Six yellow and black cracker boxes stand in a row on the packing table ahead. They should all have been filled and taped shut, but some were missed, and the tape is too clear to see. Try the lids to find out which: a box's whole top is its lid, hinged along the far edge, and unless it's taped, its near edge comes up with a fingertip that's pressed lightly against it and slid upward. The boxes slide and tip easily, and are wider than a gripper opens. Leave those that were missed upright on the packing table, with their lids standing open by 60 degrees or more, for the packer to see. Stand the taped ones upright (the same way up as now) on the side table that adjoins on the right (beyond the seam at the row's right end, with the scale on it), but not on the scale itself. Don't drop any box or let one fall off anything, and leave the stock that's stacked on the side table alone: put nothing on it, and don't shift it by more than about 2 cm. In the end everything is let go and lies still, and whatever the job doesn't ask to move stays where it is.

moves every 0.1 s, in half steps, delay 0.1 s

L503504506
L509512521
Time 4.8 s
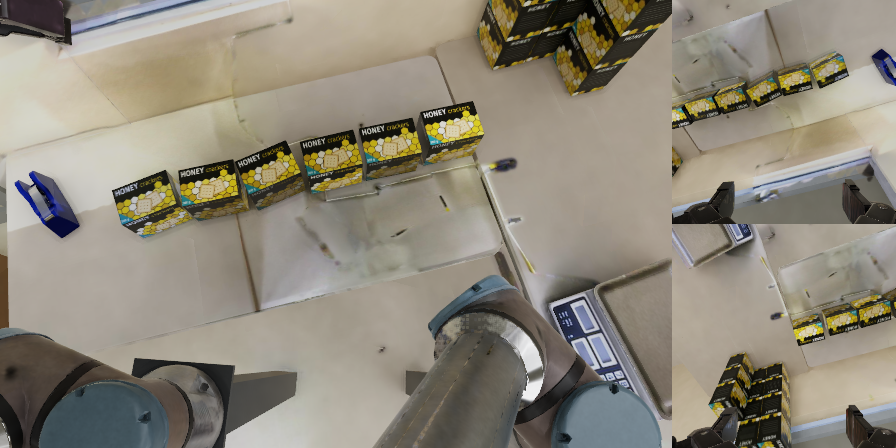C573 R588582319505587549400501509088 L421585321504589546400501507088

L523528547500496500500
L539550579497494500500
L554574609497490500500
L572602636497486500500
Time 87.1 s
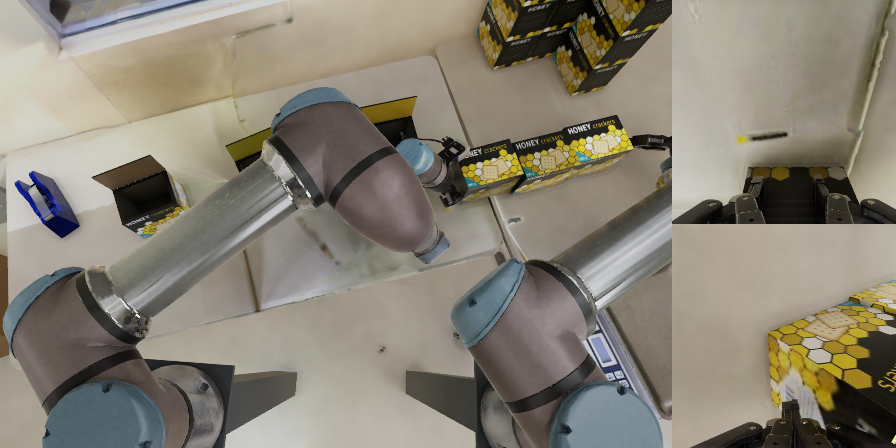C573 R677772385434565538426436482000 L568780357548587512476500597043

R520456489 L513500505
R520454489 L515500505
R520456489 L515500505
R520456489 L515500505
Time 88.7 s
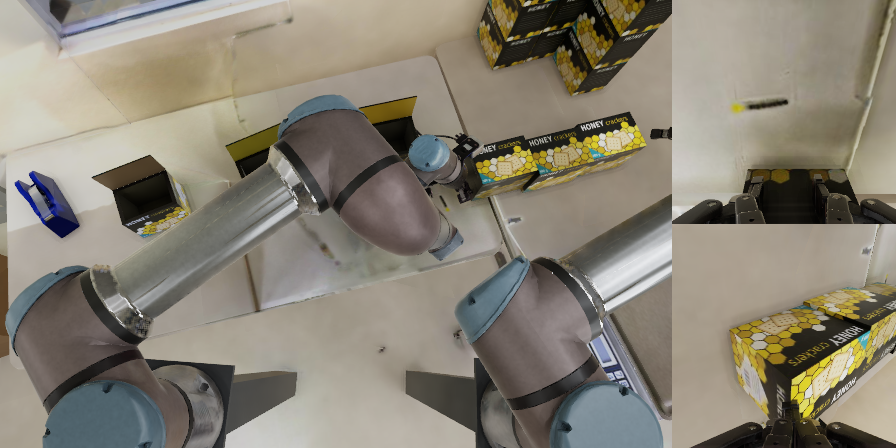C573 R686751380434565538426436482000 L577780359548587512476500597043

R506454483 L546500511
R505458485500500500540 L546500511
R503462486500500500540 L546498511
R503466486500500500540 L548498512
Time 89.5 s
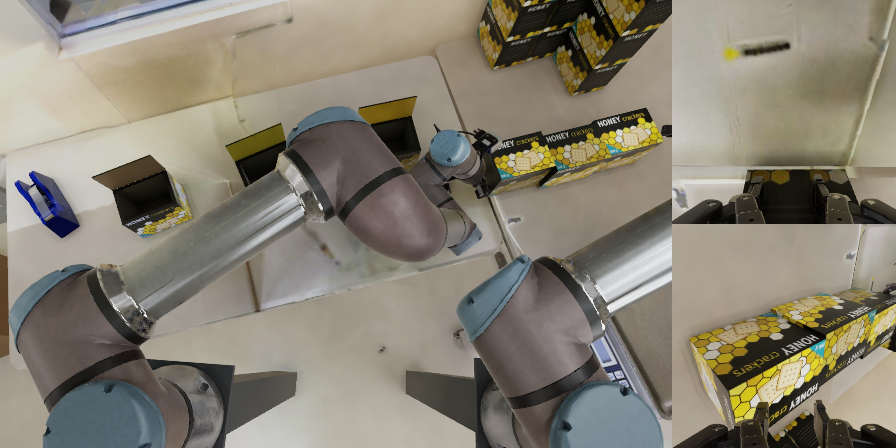C573 R687743377434565538426436482040 L588780362548587512476500597043

R503474489500500500540 L549500514
R503474489500500500537 L548500512
R502476490500500500522 L545500512
R502476490500500500510 L544498511
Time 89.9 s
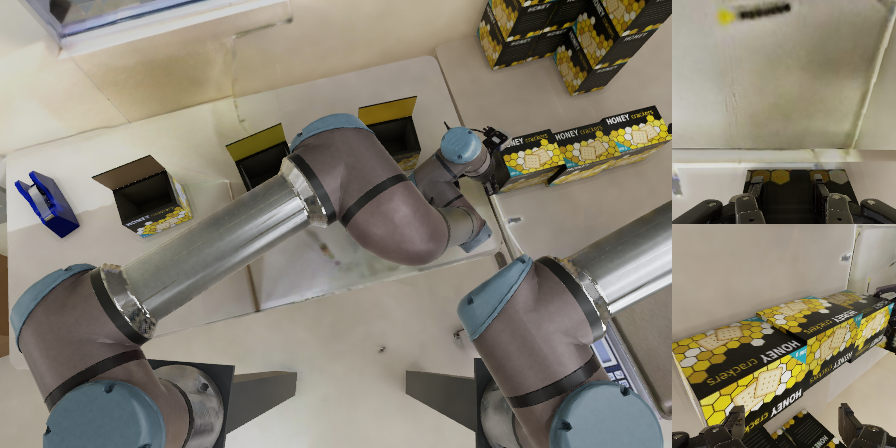C573 R687740376434565538426436482079 L594780364548587512476500597043

R502476490500500500508 L541496511
R502476490 L523488506
R503476492 L507480502
R504476490 L490472498
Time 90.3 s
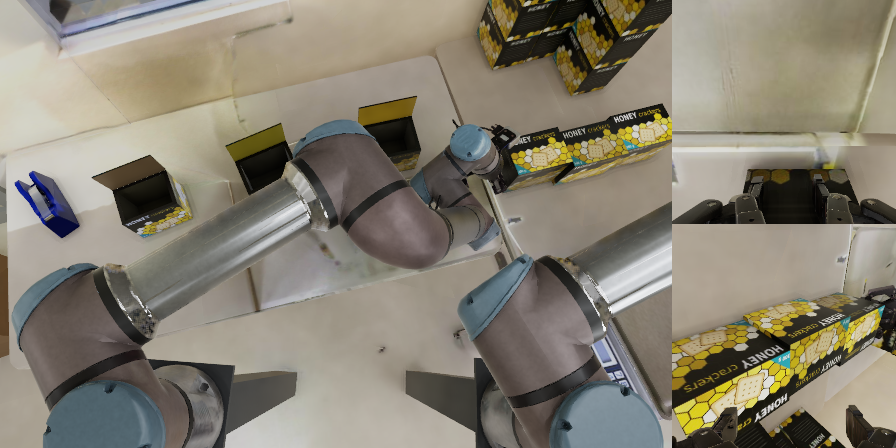C573 R687737375434565538426436482088 L598780365548587512476500597043

R504476490 L482466495
R503476489 L477456497501500499540
R502476490 L475456497501500499540
R502476490 L479452498501500499540
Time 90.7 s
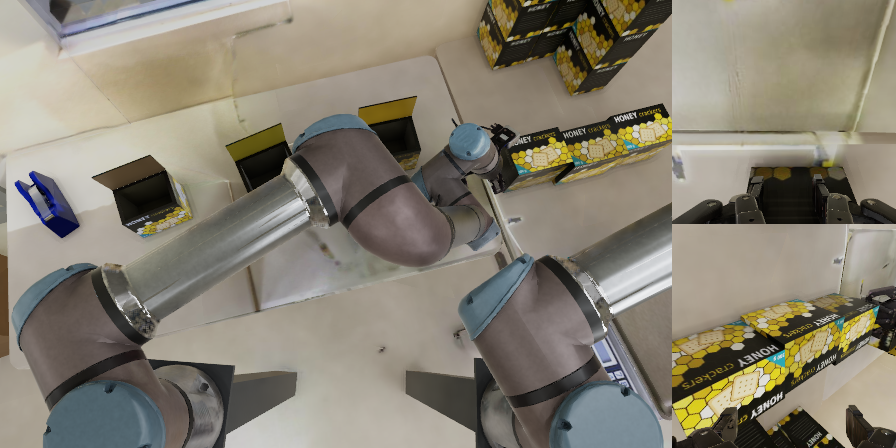C573 R688734374434565538426436482088 L597777364548587512476500597043

R502476490 L482452498501500499540
R502480493 L487460501500500500533
R502482493 L490460501500500500517
R502482493 L493462501
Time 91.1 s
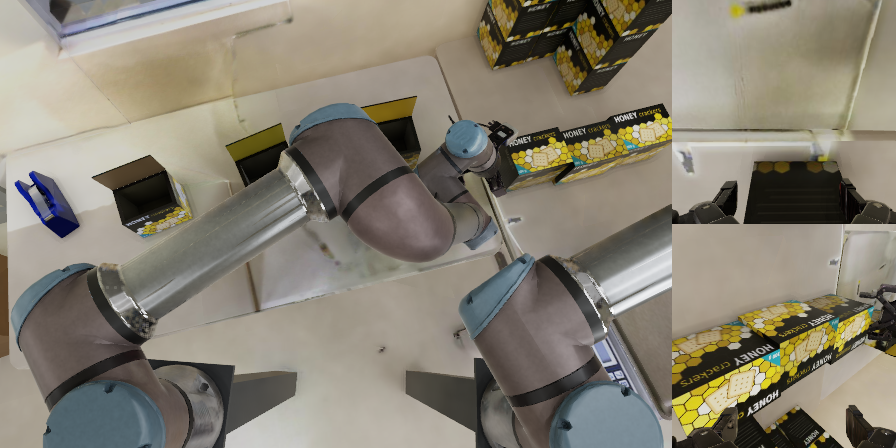C573 R688732373434565538426436482088 L594772363548587512476500597083

R502484493 L494464503
R503478492 L494460503
R503472489 L494456503
R505464487 L494450503
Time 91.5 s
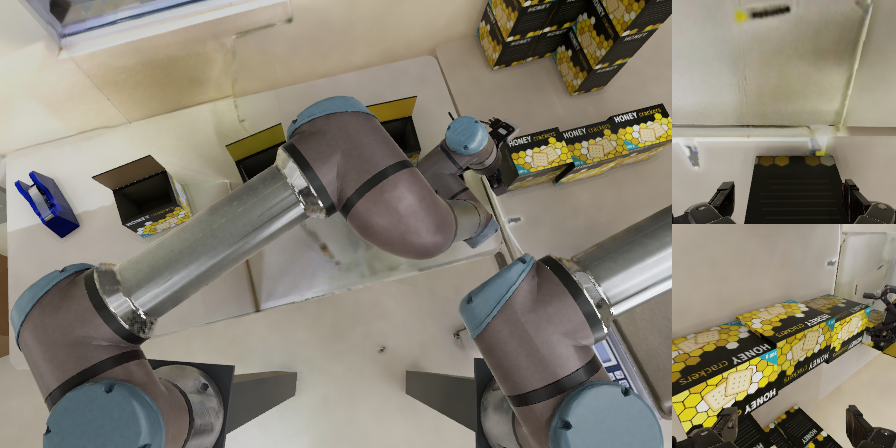C573 R688730372434565538426436482088 L593769363548587512476500597087

R503458486 L493446501
R505454485 L493446501
R505454485 L493446501
R503464489 L496458501
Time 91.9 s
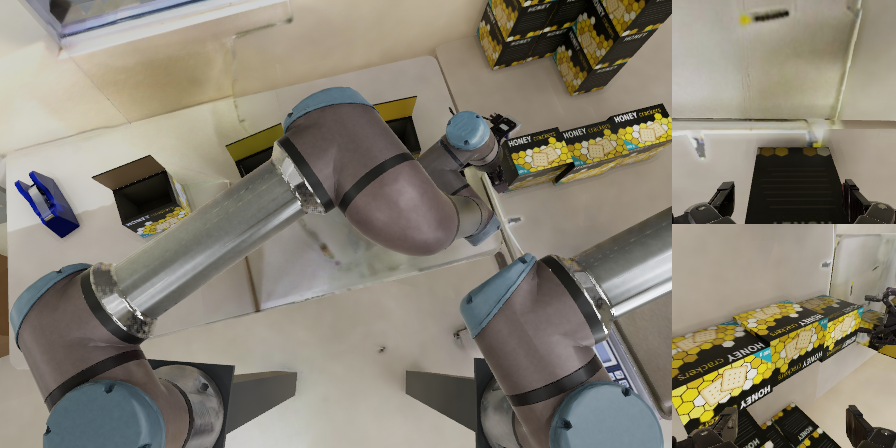C573 R688725370434565538426436482088 L593763363548587512476500597087

R502476490 L497468503
R500486494 L500480503
R500492497 L500486503
R500496497 L500490503
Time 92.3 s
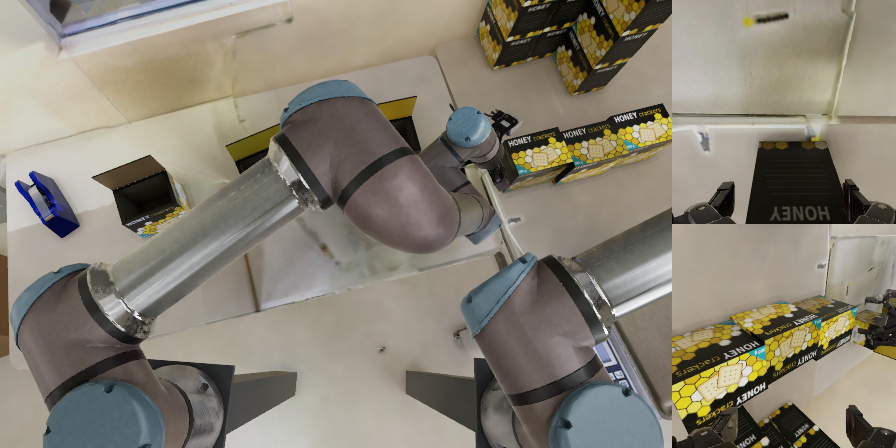C573 R689722369434565538426436482088 L592760363548587512476500597087

L500492503
L500492503
L500494503
hold
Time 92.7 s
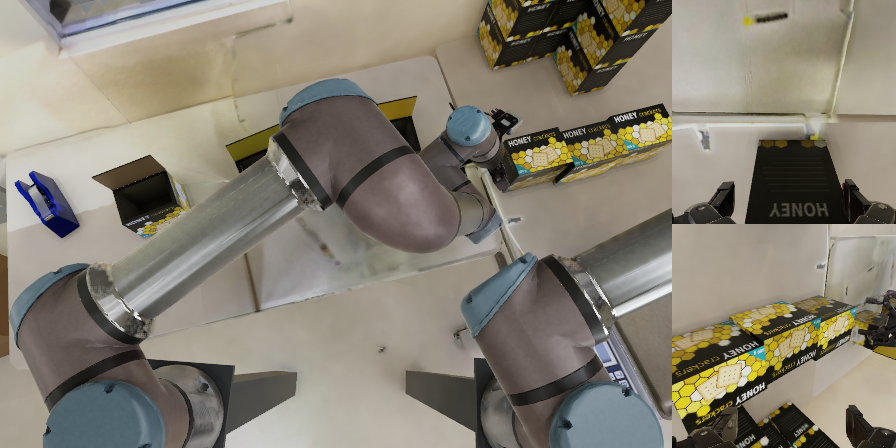C573 R689722369434565538426436482088 L592759363548587512476500597087

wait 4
L499496501500498500500
L494476508499494501500
L484446518497486503500
L471406528496476504500
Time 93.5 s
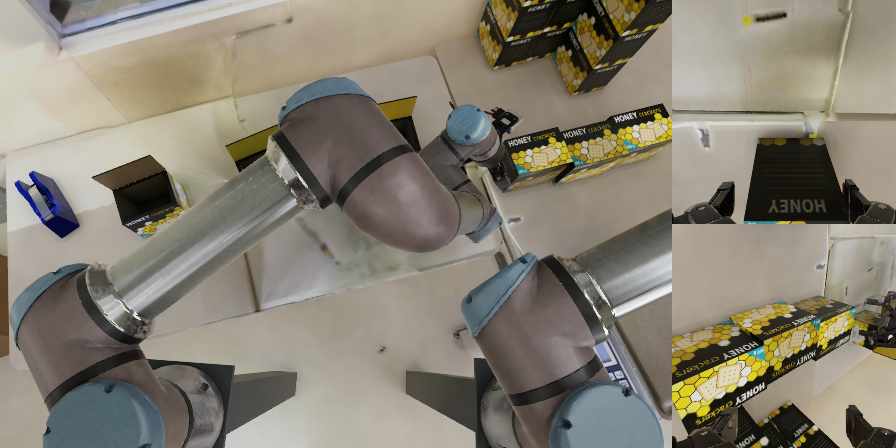C573 R689722369434565538426436482088 L592758363548587512475500597087

L453366537491466505500
L433328542490456507500
L407294542487446510500
L380266537487438510500
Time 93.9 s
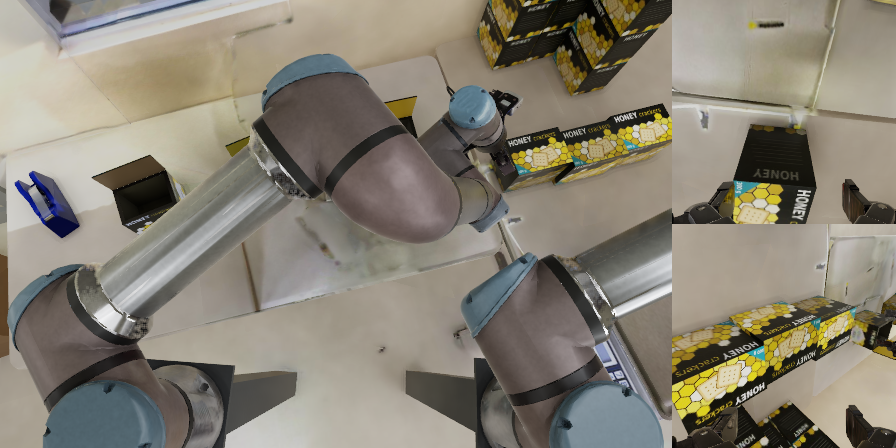C573 R689722369434565538426436482088 L587743368545588516463502593087

L400314526490450510500
L375300517491444508500
L349288507491438508500
L371330502493450507500
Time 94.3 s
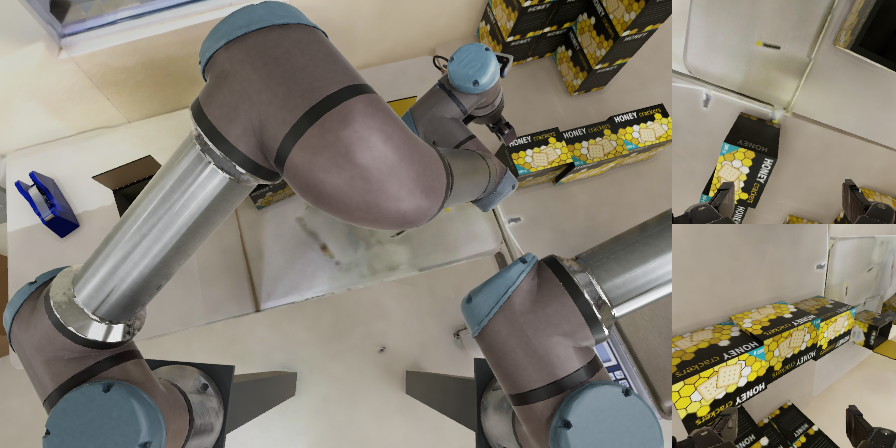C573 R689722369434565538426436482088 L574718371537591521442505581087

L339310491493442507500
L307300475494436508500
L341342476496448507500
L307330461496440507500
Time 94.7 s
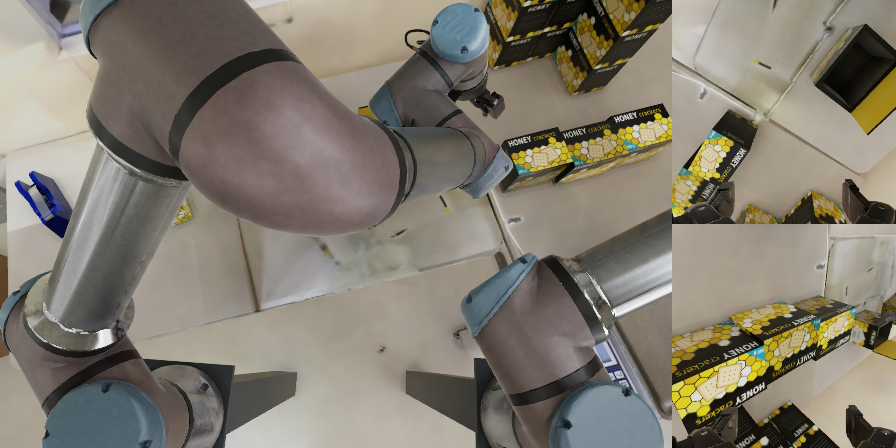C573 R689722369434565538426436482088 L556694371528592526424505565087

L276330443497434506500
L317366451497446506500
L286364433498440504500
L264372419500436506500
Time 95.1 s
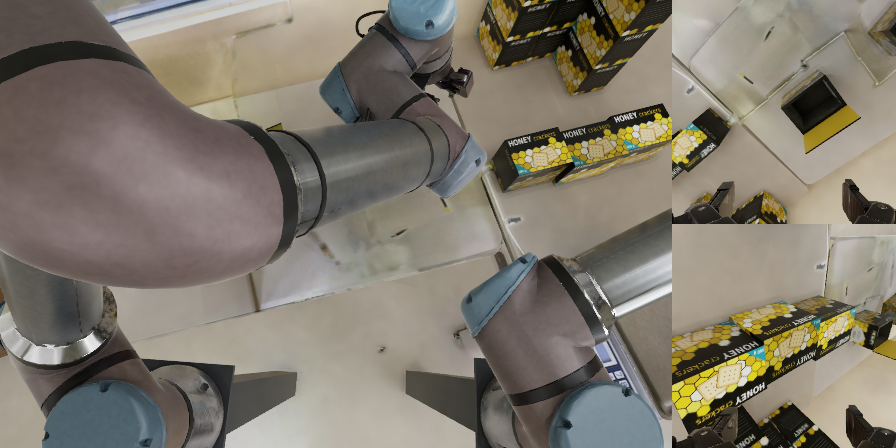C573 R689722369434565538426436482088 L532674366519593531410504544087

L309402431501448504500
L287406416501444504500
L273418405504440504500
L319440421503452503500
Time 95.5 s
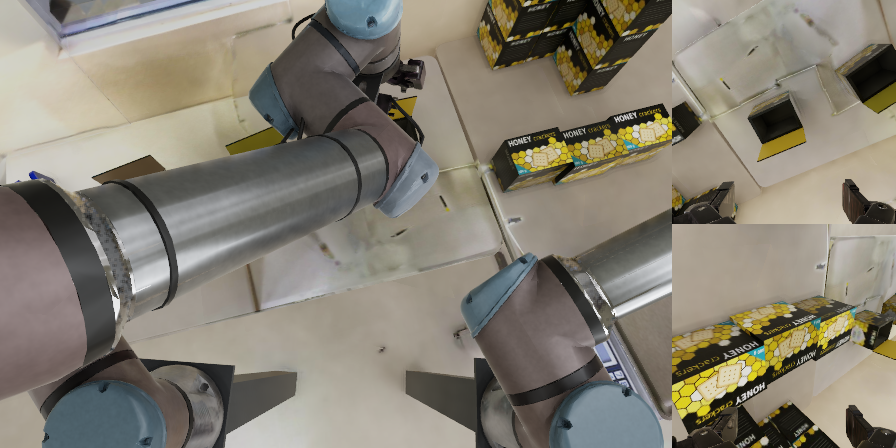C573 R689722369434565538426436482088 L507660357510593534402502522087

L305448413506450503500
L302460407506450503500
L297468401506448503500
L303478401506450503500
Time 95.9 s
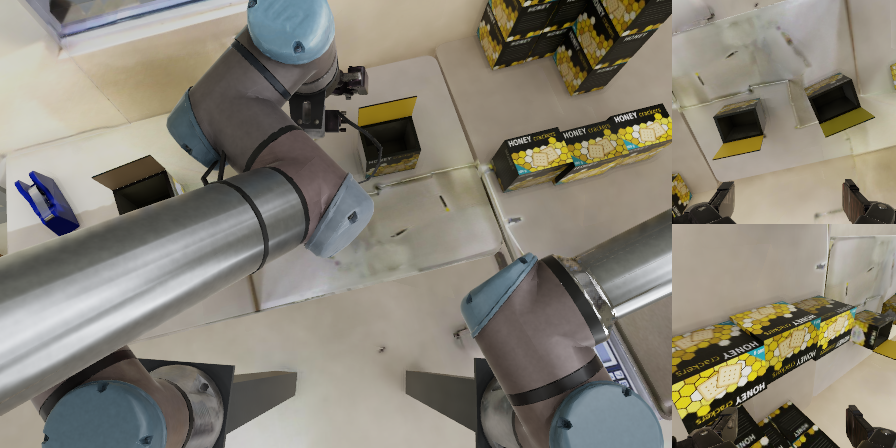C573 R689722369434565538426436482088 L483653347501593537400501500087

L324488409507454502500
L356496422507462502500
L395502443504472502500
L431504463503482500500
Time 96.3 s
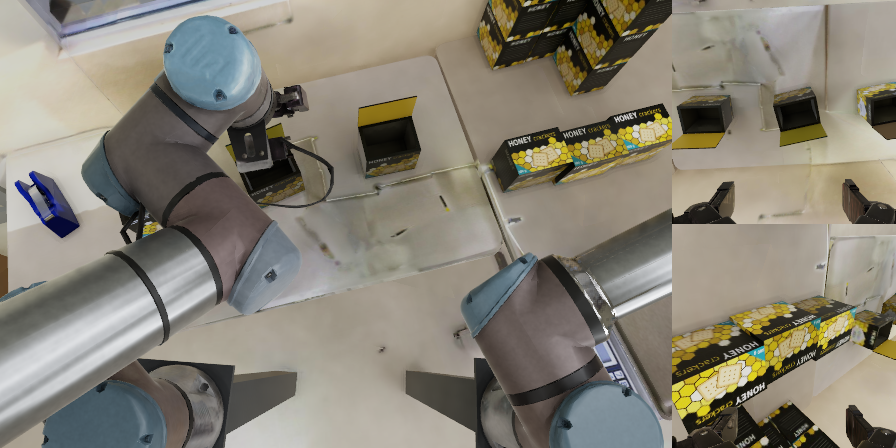C573 R689722369434565538426436482088 L462651336493592539402500481087

L461504479501490501500
L479502490
L489502494
L494502497
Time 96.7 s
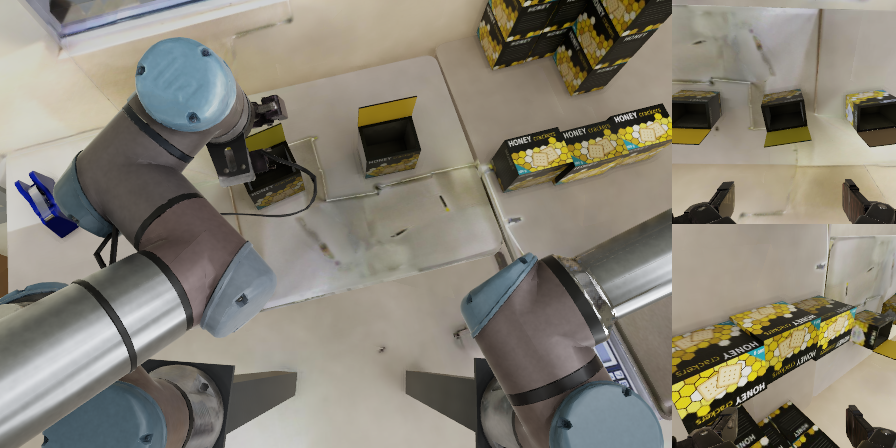C573 R689722369434565538426436482088 L456651332491591540403501476087

hold
hold
hold
hold
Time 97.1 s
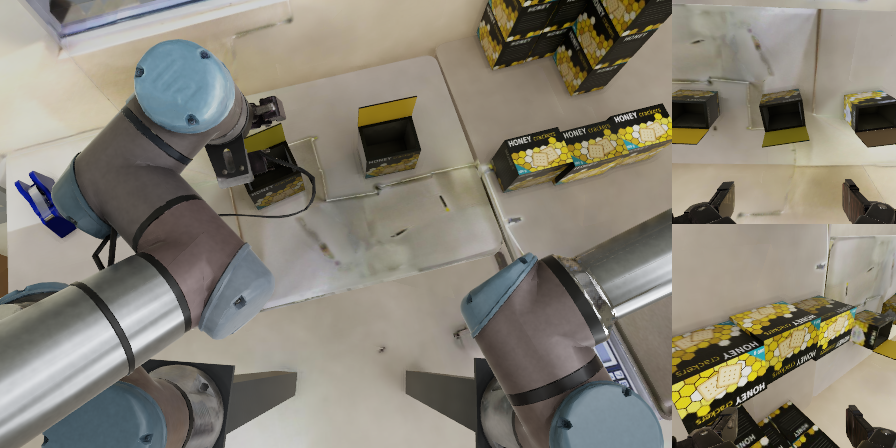C573 R689722369434565538426436482088 L455651332490591540403500475087

hold
hold
hold
hold
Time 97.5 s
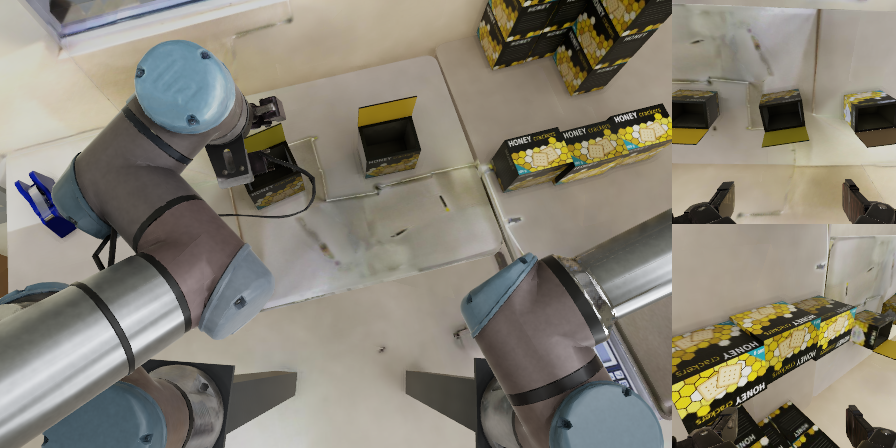C573 R689722369434565538426436482088 L455651332490591540403500475087

hold
hold
hold
hold
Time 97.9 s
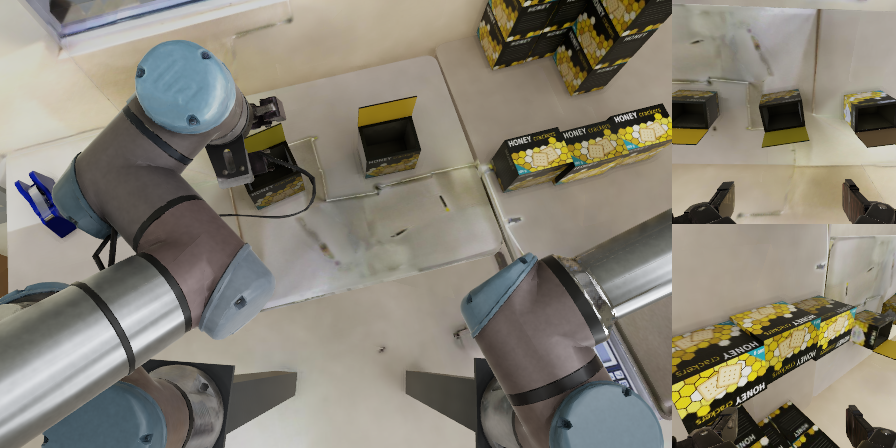C573 R689722369434565538426436482088 L455651332490591540403500475087

hold
hold
hold
hold
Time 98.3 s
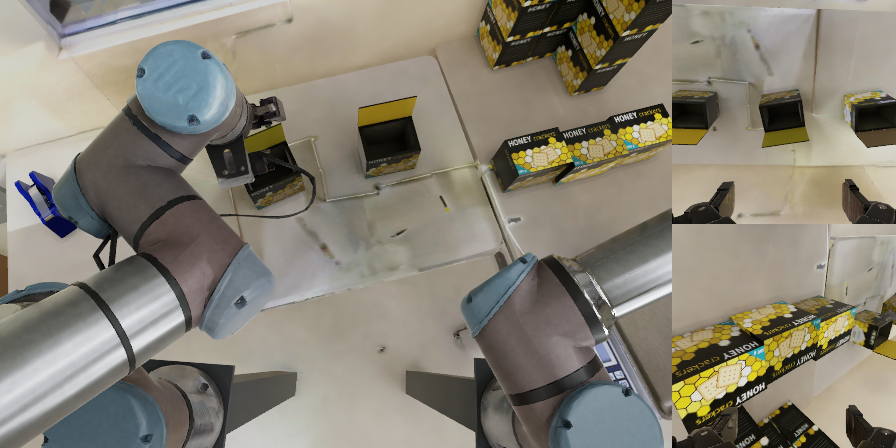C573 R689722369434565538426436482088 L455651332490591540403500475087

done
